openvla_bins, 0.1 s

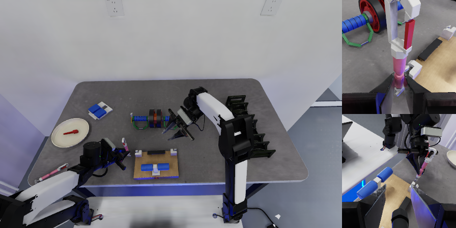R -18 92 718, -77 63 3, -57 -72 40, 33. L -210 178 804, 59 -14 80, 73 52 -45, 12. Camera 815, 0 -64 -76

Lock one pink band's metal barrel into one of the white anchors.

128 128 128 128 128 128 99 129 128 130 127 127 128 0
